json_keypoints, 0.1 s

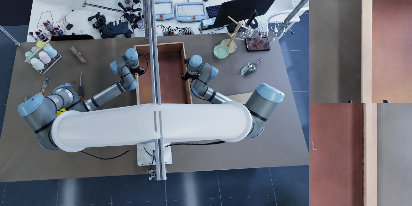R 466 -301 170, 0 -1 -100, 2 -100 1, 50. L 537 104 170, 0 0 -100, 2 -100 0, 49. Camera -170 -5 1633, 31 -1 -95, -6 -100 0
{"right": {"points": [465.7, -300.6, 290.4, 465.2, -266.4, 170.2, 466.5, -336.4, 170.6]}, "left": {"points": [537.0, 104.7, 289.7, 537.8, 70.1, 169.8, 536.4, 138.6, 169.6]}}

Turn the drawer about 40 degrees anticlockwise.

{"right": {"points": [464.7, -301.4, 275.3, 464.1, -267.3, 155.0, 465.3, -337.4, 155.6]}, "left": {"points": [537.2, 104.7, 274.7, 537.8, 70.6, 154.7, 536.4, 138.6, 154.6]}}
